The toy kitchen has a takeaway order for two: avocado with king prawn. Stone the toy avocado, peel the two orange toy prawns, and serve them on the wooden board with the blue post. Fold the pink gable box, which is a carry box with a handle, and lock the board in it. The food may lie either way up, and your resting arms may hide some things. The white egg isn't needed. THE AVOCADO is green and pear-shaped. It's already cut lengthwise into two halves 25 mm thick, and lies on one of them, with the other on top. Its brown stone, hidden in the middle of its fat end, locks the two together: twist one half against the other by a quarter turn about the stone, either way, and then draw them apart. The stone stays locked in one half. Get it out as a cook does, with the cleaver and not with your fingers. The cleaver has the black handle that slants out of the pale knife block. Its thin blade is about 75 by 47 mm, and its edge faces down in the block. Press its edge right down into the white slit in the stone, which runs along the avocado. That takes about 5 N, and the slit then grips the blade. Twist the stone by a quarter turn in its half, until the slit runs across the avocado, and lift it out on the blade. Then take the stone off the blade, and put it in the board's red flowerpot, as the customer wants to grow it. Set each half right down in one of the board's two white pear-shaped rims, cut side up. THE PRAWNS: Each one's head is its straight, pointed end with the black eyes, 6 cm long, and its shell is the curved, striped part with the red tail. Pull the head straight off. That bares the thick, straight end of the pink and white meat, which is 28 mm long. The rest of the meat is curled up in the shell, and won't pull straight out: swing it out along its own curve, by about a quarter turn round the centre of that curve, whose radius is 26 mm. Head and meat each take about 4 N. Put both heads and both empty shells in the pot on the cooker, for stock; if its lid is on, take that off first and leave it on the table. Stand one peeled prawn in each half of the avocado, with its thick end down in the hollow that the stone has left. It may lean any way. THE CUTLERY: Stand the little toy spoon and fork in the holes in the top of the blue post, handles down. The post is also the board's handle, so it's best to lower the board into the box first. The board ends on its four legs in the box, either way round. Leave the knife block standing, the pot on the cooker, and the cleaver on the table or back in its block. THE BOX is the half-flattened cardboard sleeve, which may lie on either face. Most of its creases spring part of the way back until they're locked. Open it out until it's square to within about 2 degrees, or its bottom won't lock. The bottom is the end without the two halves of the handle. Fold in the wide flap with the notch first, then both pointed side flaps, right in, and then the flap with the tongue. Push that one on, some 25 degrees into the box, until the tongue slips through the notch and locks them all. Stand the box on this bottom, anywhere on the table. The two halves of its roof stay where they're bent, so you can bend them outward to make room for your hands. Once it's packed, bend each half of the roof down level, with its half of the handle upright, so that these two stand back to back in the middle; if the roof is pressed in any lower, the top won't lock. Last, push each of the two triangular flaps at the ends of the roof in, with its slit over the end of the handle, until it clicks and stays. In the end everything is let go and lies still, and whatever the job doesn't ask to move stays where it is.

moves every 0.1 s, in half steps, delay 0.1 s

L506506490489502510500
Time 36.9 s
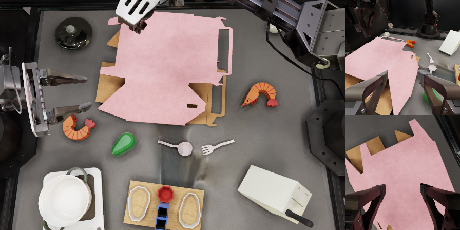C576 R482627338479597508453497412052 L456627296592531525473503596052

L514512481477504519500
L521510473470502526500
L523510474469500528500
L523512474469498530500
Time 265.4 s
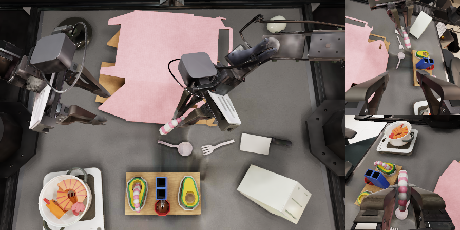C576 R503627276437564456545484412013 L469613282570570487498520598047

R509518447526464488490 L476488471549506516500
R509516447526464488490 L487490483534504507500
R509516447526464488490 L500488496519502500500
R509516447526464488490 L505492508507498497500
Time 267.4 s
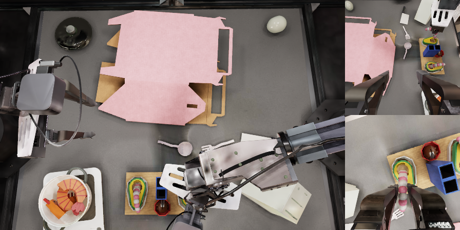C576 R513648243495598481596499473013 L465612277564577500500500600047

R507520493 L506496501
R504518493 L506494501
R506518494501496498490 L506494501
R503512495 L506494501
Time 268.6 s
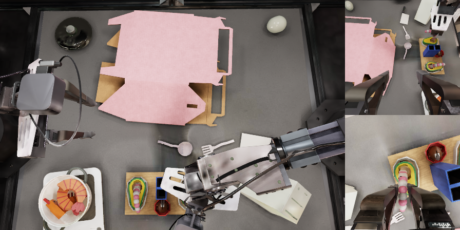C576 R514652242497598482597499475013 L465612277564577500500500600047

L506494501
L507494500
L507494500
L506494501
L506496501
L504496500
R493496503497500501490 L504496500
R491498506494500499490 L506496501
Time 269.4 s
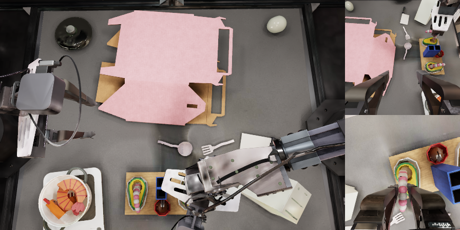C576 R514652242497598481597498477013 L465612277564577500500500600047

R484494511492502497490 L504496500
R483496513494504499490 L504496500
R485496509 L504496500
R490496505 L504496500
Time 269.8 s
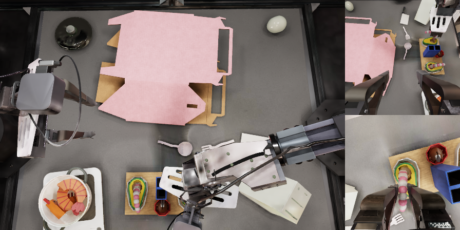C576 R514652243498598479597496476013 L465612277564577500500500600047

R492496502 L504498500
R491496504 L506496501
R492496502
R491496504
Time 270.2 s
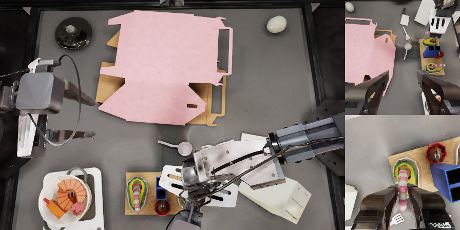C576 R513652243498598478597496476013 L465611278565576500499500600047

R491496504
R491496504
R493498500
R493498503
R496498502
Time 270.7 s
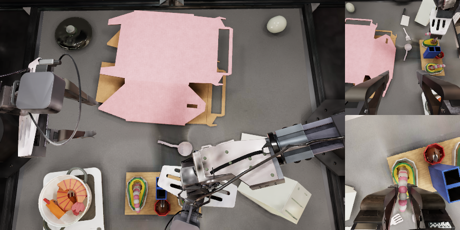C576 R513651243498598478597497476013 L466611278565576500499500600047

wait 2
R503510499500500500490
R508518498501498498490
R510522499
R510524499
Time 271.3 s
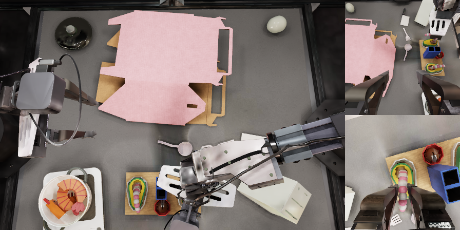C576 R512653243497598478597497476013 L466611278565576500499500600047

R511526502
R509524501
R510522499
R510522499
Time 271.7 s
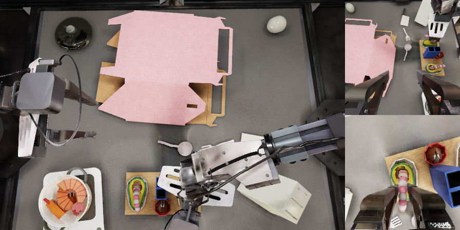C576 R512655243497598478597497476013 L466611278565576500499500600047

R509524501
R507518500
R509512501
R510510499
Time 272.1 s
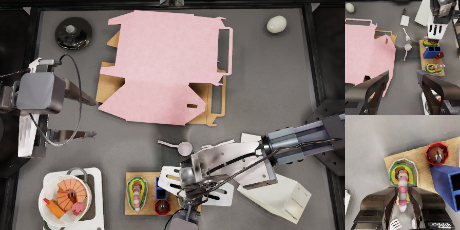C576 R512657243497598478597497476013 L466611278565576500499500600047

R511510502
R509506501
R509508501
R509508501
R509508501
R509508501
R507506500
R509506501
R509508501
R507506500
R509508501
R509506501501500498518
R506506501501500498518
R507506500501500498515
R510506499
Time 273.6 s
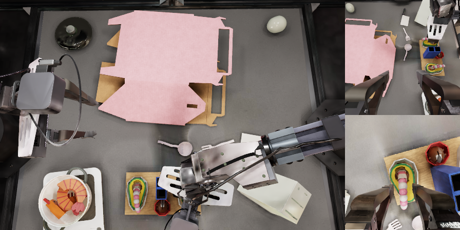C576 R513657243497598478597497476029 L466611278565576500499500600047

R509506501
R509506501
R509506501
R509506501
R508506503
R509506501
R509506501
R504476505501502498500 L505522503502486501500
R503448511502502501500 L512546507502470504500
R497446508 L508544503504476505500
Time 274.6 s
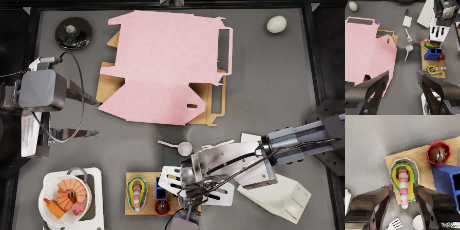C576 R513654243499598479597496477030 L468614278564576507487502599047

R493438526500502507500 L511544505507476504500
R493434545503500507500 L516546508505468503500
R494444543501500506500 L513538506505476503500
R491456553503500507500 L511532505506482501500
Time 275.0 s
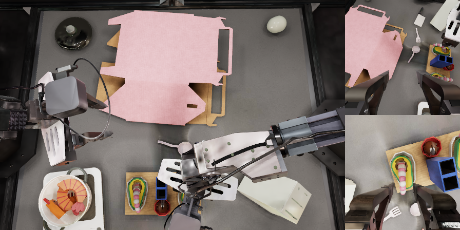C576 R513647249497598480597498477030 L471620279561577518470502595047

R490466565504498509500 L512530507506478501500
R488466580505498510500 L516530508506474501500
R494474560503500507500 L510522504506484501500
R495480558504500505500 L511518505506484499500
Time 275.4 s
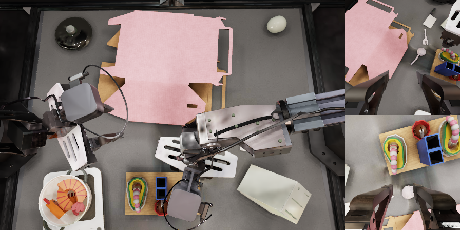C576 R511644260494598482597502477030 L473625279558577526458501591047

R493478564505498508500 L515518507504478498500
R491476579506496509500 L517522506504476500500
R492478563505500508500 L513514506504484500500
R493480561505500508500 L513516506504484500500
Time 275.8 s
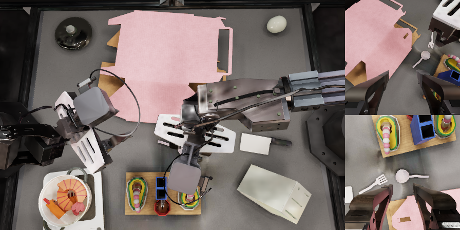C576 R510642271492598484598505478030 L476629280554577534446501584047

R493482564505498508500 L515518507504478498500
R491480579506498509500 L516524505504474500500
R492482566505500508500 L512512503504482500500
R493486564505500508500 L510512506504482500500
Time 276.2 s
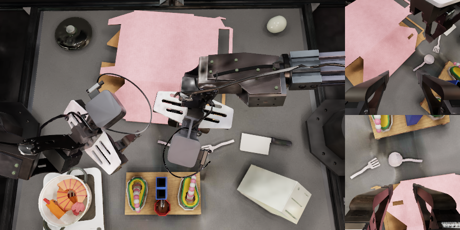C576 R508641284489599487598508481030 L479634281548577542434501575047

R490488565505498508500 L515516507504478498500
R490492581506498506500 L516520505506474499500
R493494564504500505500 L513510506506482499500
R494500562505500503500 L511510505504482500500
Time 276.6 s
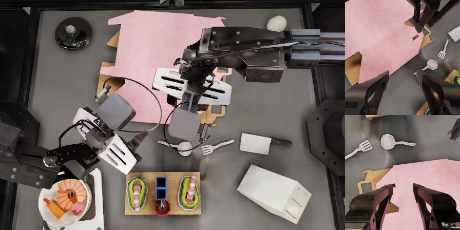C576 R507640296486598489598512482030 L482638281541577548424500565047

R492500566504498505500 L513514506503478499500
R489498578506498506500 L516520505503474499500
R493500561 L511510505503482499500
R493500561504500505500 L510508506504482498500
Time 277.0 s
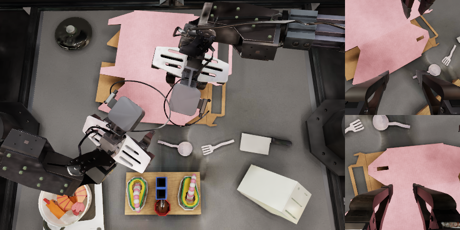C576 R506639307483598492597516484030 L484643282534577553415501553047

R489502566504498505500 L512514507503476499500
R490500581506500506500 L515520509503472499500
R494502562 L509510508503480499500
R493500561504500505500 L508510510503480499500
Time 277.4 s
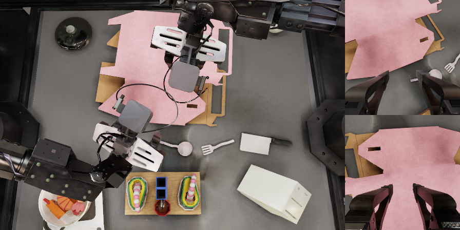C576 R504640318480598494597519485030 L487647282527577557410500543047

R490502565504496505500 L513514510503474499500
R490502581505498508500 L513516513503470499500
R493502561504502505500 L507508511503478499500
R494502560504500505500 L508508514503478499500
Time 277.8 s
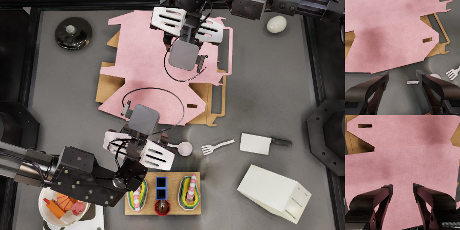C576 R503640330477597496597523487030 L490651282518577561404500529047

R489502564504498505500 L512516515503474499500
R489504578503498507500 L514522516503470499500
R494500562504500505500 L508512517503478499500
R495502561504500505500 L506524518503484499500
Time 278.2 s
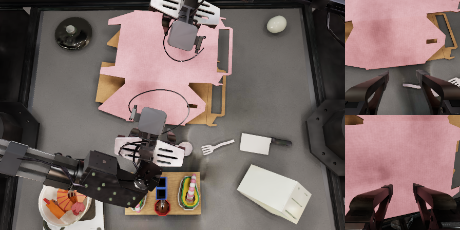C576 R501641342474596498596526489030 L492657283510577563401500515047

R490502562504498505500 L506544520503486499500
R490506576505498508500 L506558525503486499500
R495506561 L505536519502490497500
R497502562504502505500 L502508515
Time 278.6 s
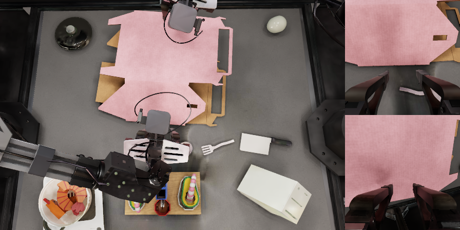C576 R500643354471596500595529491030 L493667284505577563400500509047

R490506565504498505500 L502488508
R489508575506498506500 L500484512
R496506556 L498482511
R497516557504500505500 L498484511
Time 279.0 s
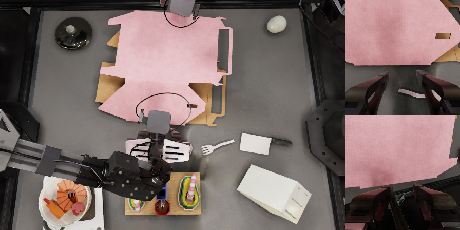C576 R499645365468595502595532493030 L493667284505577563400500509047

R492526559503498507500 L498482511
R489532564505498508500 L500482512
R495520546504500505500 L500484512
R498524522 L498484511
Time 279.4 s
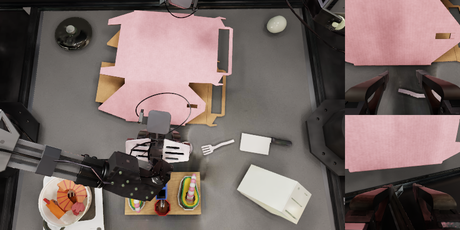C576 R498651374466594504594534495030 L493667284505577563400500509047

R499528506 L499484509
R498536496 L498484511
R501536494 L499484509
R501532494 L498482511
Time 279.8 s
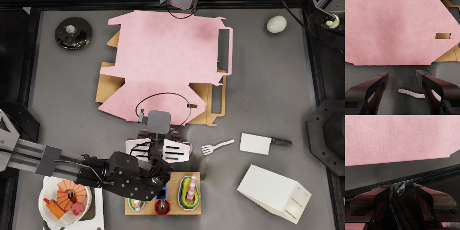C576 R497656375465593505593535495030 L493667284506577563400500509047

R504528493 L498482511
R503522492 L499484509
R503518495 L499486509
R503518495 L497486508
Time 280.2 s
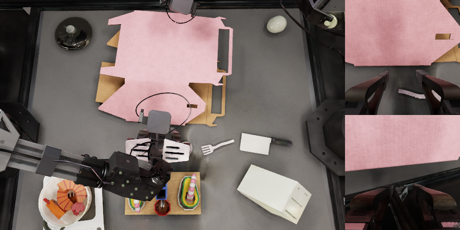C576 R497659375465593505593536495030 L493667285505577564400500509047

R503520495 L499486506
R505516496 L500486507
R503510495 L500486504
R502504497 L500486504
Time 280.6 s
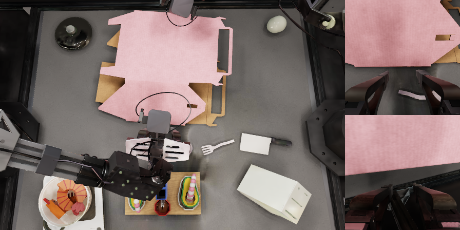C576 R497662375465593505593535495030 L493667285505577564400500508047

R504502493 L500486504
R502500497 L500486504
R502500497 L500486504
R502500497 L500486504
R502500497 L498488503
R502498497 L500486504
R503498495 L500488504
R502498497 L500486504
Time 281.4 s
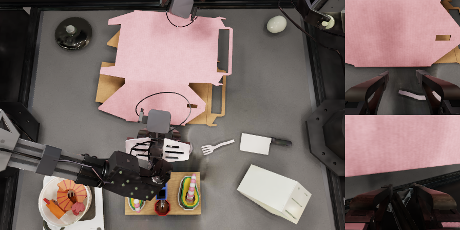C576 R497663374465594504594535495030 L493667285505577564400500508047

R501496498 L500486504
R500492500 L500488504
R500494500 L500488504
R501494498498500499470 L494500506502500501500
R500492500500500500470 L490512508501500503500
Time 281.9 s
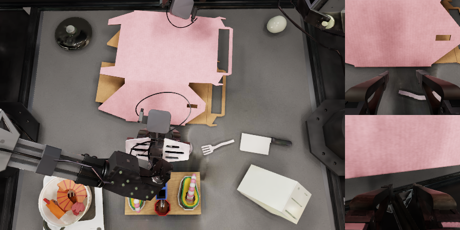C576 R498663374466594503594534495008 L493667285505577564400500509047

R494486482500500500484 L492518509
R486478465 L491524511
R488478450 L491522515
R486466447 L492516516
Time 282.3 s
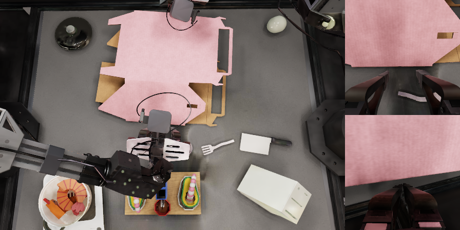C576 R497664370467594502594533494000 L494670286505577564400500509047

R488460450 L491510515
R490454456 L491504511
R490452459 L489502507
R490452451 L491502506
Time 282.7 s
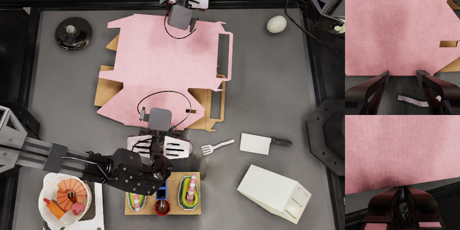C576 R498659365467594504594534493000 L494671287506577564400500509047

R503458443 L509500508
R513462433 L528500508
R522468431 L540500508
R526472431 L542502512
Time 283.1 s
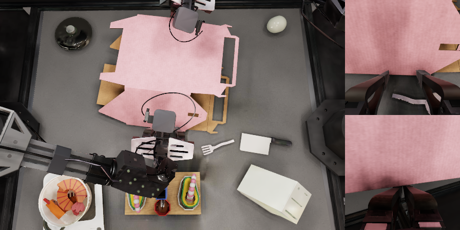C576 R503655358467594505594534494000 L499670285507577564400500510047

R528476432 L539502517
R529480431 L539502524
R532486430 L542500526500496500500
R533490431 L542496531
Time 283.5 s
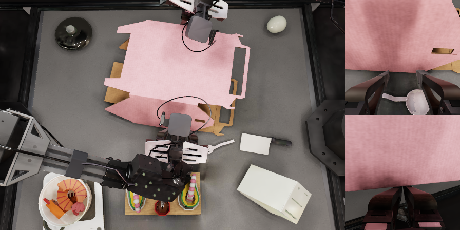C576 R508652351466594505594535494000 L506671284507577563401500511047

R537494452 L542496531500494500500
R540498473 L542494531502494501500
R526502485 L525494527502494501500
R528500494 L524492522
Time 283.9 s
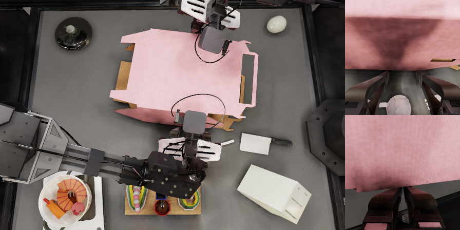C576 R514652346466594504594535495000 L513671286506577564400500510047

R528498494 L526490519
R528498496 L526492519
R518498497 L517492518
R517498496 L514490516
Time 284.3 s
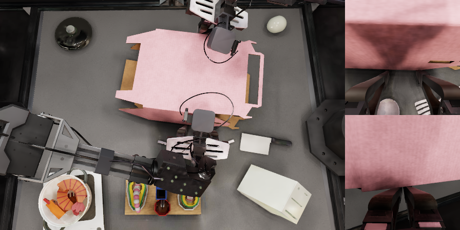C576 R519652345466594504594535495000 L518672286506577564400500509047

R515500495 L514488516
R518500497 L517490515
R517500499 L519488514
R518500497 L518488513
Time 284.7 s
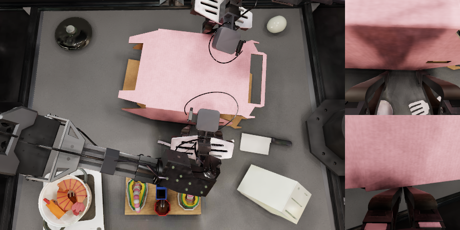C576 R521652345465594504594535495000 L520672287506577564400500509047

R515500498 L515488514
R509500496 L508488514
R504500498 L503488514
L503488511
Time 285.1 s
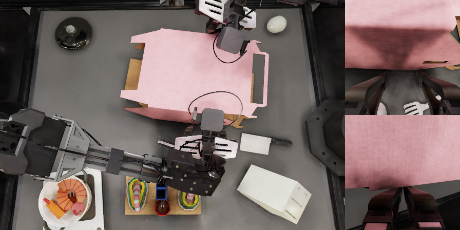C576 R523652345465594504594535495000 L522672287506577564400500509047

L502488513
L503486511
L503486511
R502500497 L500488514
L502488513
L500488512
